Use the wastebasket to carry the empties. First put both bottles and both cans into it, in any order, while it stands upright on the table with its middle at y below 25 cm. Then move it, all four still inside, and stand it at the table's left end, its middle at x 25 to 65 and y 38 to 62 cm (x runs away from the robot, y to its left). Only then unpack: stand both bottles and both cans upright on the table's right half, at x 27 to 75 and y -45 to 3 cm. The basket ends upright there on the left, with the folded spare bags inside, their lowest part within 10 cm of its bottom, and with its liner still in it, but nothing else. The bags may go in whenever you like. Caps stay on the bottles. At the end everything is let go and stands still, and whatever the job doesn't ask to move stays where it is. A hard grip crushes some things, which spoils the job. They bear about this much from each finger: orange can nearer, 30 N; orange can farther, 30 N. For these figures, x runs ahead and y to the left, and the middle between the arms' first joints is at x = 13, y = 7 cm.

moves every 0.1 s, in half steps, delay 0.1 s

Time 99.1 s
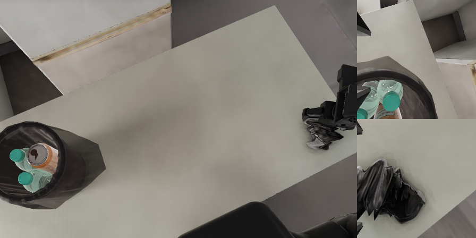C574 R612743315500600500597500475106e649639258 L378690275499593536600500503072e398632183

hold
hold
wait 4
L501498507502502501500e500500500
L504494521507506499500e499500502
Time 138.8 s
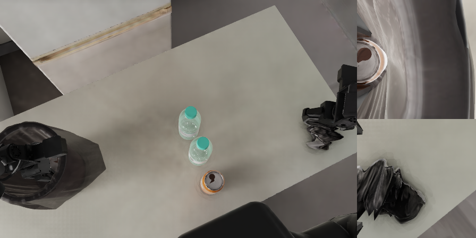C574 R612743315500600500597500475106e649639258 L416730284530595507524500403059e400625212

L500500500500500500494
L501500498500500500495
L501502498500500500495
L499502497500500500495
L498476499500500500505
L498450499
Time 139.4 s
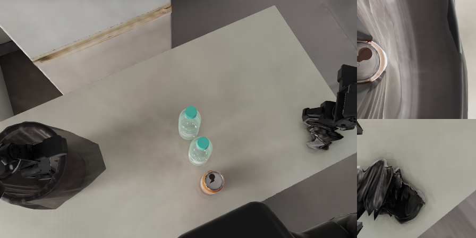C574 R612743315500600500597500475106e649639258 L416730284530595507524500403057e400624212

L500430504
L500424504
L500424504
L500424504
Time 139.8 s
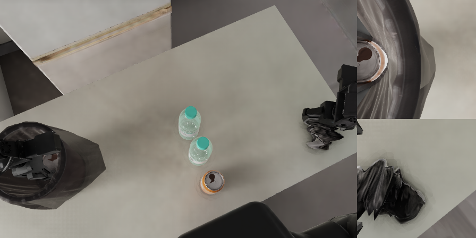C574 R612743315500600500597500475106e649639258 L416717283530595507524499403057e400620206

L501418503
L500412504
L500400504
L500392504
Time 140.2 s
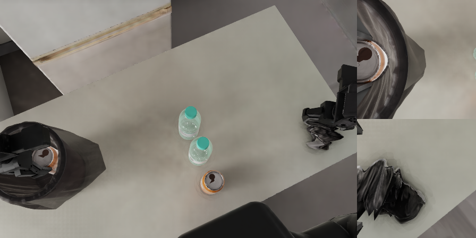C574 R612743315500600500597500475106e649639258 L416699283530595506524499403057e401614200

L502388505
L501388507
L501386507
L499386506
